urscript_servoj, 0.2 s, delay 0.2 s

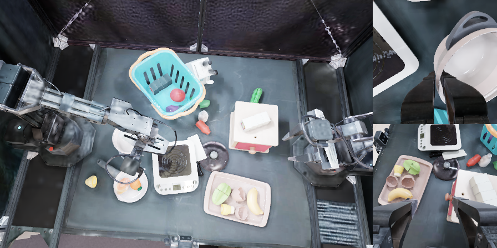R joints 10 -59 47 0 61 2, -37 -263 243, -11 64 -76, 99 16 0, 48. L joints -5 2 24 1 75 99, -15 165 94, 4 19 -98, 26 95 19, 5. Camera -234 21 923, 34 1 -94, 7 -100 2
servoj([0.1668, -1.0254, 0.8147, -0.0078, 1.0577, 0.0278]) # right
rq_move(67) # right
servoj([-0.0823, 0.0390, 0.4140, 0.0197, 1.3031, 1.7291]) # left
rq_move(235) # left

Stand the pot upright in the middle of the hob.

rq_move(63) # right
servoj([-0.1381, 0.2037, 0.1148, 0.0082, 1.4255, 1.6712]) # left
rq_move(255) # left
